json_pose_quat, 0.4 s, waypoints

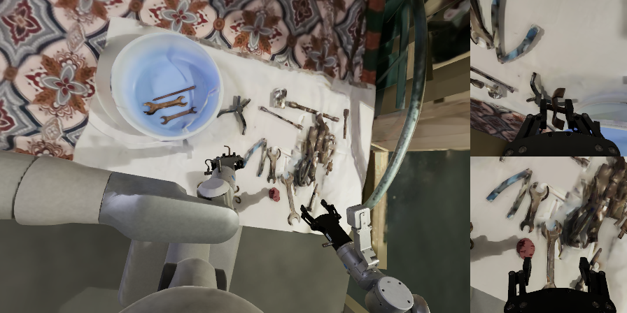R 261 -315 151, 54 26 -80, 43 -90 0, 64. L 347 -28 123, 41 -16 -90, -31 90 -30, 23. Camera 309 72 713, 7 -19 -98, 24 -95 21
{"right": {"position": [0.261, -0.315, 0.151], "rotation": [0.070, -0.927, -0.208, -0.305], "gripper": 0.064}, "left": {"position": [0.347, -0.028, 0.123], "rotation": [0.192, -0.184, 0.957, -0.119], "gripper": 0.023}}

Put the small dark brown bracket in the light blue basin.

{"right": {"gripper": 0.065}, "left": {"position": [0.421, 0.038, 0.130], "rotation": [0.203, -0.390, 0.889, -0.126], "gripper": 0.000}}
